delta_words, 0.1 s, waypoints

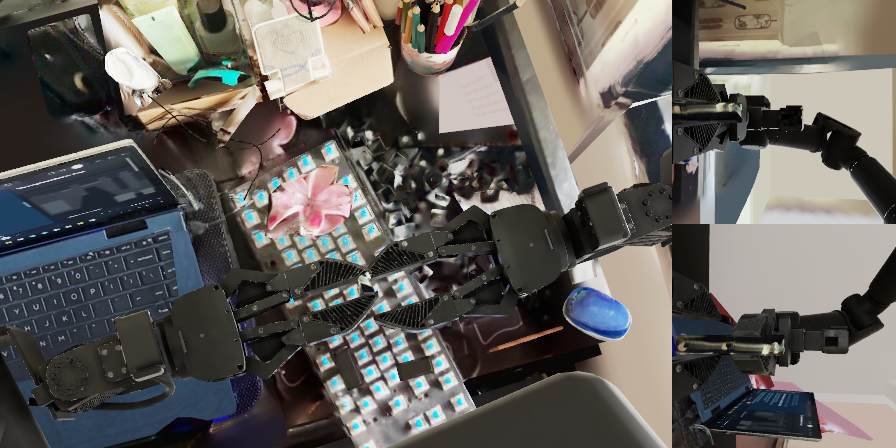R 37 894 100, -95 0 -30, -30 0 95, 33. L 21 855 97, 95 0 30, 30 0 -95, 17. Camera 1065, 0 98 18, 100 0 0

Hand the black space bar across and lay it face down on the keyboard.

R right 45 up 5 away 13 tipaway 0 open 1 L right 1 down 3 tipnear 3 ccw 2 tipleft 1 close 17
